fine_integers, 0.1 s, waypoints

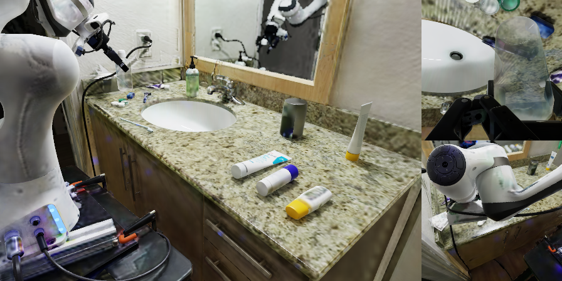R 506 464 144, 57 -24 -79, 37 93 -1, 61. Camera -98 -579 373, 66 61 -43, 68 -73 2
50610,46398,14398,4591,24450,-1755,6119

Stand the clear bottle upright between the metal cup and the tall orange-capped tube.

50718,39967,16086,4939,24613,-1566,2136
